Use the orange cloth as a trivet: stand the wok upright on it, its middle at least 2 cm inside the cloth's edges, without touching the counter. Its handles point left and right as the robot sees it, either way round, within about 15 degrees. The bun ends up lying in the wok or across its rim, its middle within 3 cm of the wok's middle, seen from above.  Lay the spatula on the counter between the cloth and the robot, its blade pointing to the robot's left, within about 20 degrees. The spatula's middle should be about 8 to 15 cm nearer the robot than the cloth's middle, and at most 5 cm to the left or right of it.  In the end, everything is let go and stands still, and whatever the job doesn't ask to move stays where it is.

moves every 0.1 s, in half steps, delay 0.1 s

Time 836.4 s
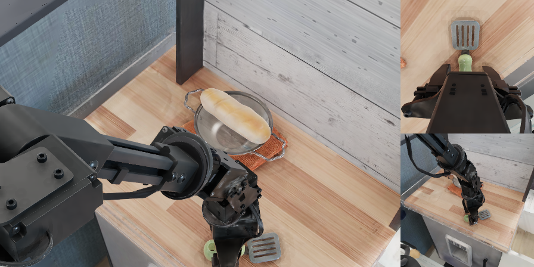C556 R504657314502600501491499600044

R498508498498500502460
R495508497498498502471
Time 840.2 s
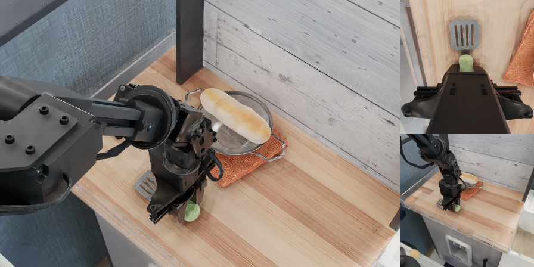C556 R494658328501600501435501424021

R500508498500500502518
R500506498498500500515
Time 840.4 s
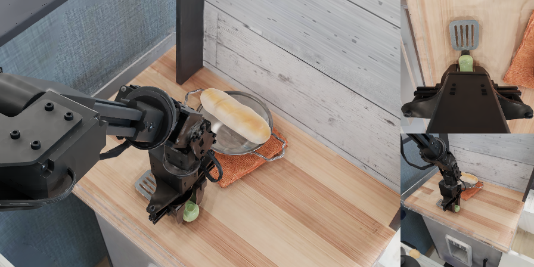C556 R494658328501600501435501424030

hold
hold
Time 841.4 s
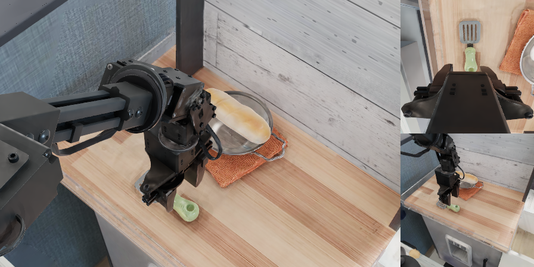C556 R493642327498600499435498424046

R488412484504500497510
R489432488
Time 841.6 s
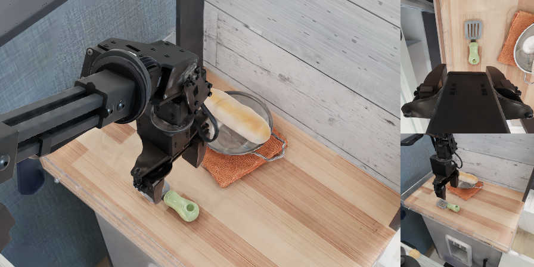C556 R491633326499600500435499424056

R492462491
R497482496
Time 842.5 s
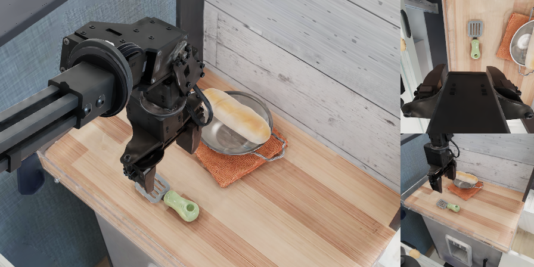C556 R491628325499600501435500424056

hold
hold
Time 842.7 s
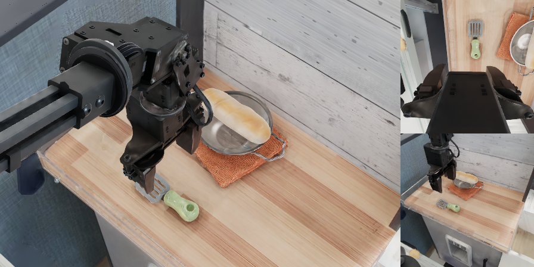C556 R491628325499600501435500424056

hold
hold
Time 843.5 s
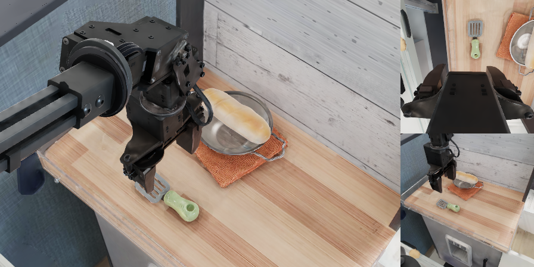C556 R491628325499600501435500424056

done
